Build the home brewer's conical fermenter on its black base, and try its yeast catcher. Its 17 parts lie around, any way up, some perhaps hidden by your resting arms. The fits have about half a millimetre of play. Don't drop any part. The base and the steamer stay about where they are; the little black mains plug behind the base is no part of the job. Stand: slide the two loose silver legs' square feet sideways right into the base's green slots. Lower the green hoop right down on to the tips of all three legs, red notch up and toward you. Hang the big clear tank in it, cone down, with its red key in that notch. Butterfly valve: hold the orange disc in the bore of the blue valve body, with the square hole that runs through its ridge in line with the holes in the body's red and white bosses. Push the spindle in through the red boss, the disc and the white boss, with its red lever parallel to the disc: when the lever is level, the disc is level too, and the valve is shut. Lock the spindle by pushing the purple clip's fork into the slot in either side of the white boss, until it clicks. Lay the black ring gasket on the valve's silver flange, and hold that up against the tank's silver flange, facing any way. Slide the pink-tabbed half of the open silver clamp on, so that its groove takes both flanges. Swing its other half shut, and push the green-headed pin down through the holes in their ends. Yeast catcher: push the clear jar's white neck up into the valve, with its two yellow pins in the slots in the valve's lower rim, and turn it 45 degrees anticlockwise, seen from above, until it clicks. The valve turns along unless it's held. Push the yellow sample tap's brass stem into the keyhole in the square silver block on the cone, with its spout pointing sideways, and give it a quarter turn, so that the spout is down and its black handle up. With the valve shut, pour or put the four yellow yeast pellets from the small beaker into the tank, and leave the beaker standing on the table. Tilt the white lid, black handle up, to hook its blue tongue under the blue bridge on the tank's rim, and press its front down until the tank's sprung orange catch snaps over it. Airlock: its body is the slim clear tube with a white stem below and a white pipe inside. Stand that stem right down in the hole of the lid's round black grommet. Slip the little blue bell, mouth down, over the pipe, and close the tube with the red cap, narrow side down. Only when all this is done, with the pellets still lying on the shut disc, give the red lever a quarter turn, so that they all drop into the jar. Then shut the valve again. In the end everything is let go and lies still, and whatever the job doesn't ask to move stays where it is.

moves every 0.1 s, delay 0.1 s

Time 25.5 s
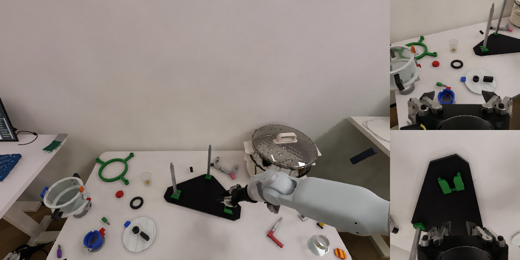C540 R524688355447578535443498418031e618584274 L394653297532565569591500458090e388584158

R537502483498506499500e520498470
R537503484498506499500e518498470
R537502484498507499500
R537501485499508498500
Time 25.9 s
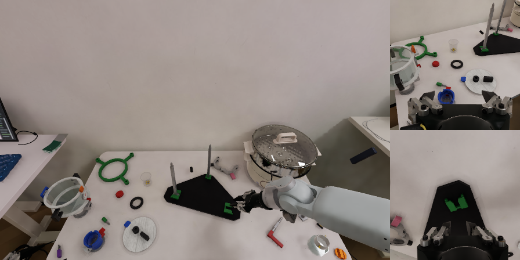C540 R537688350451579537436497423031e624582263 L394653297532565569591500458090e388584158

R537501486499507498500
R537502486498507499500
R538502487498508499500
R537502487498508498500
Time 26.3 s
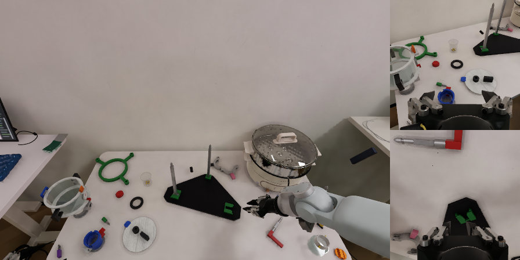C540 R552688346457581541428497430031e629579254 L394653297532565569591500458090e388584158

R537501487498508498500
R538501487498508498500
R538502487498508498500
R537502487497508499500
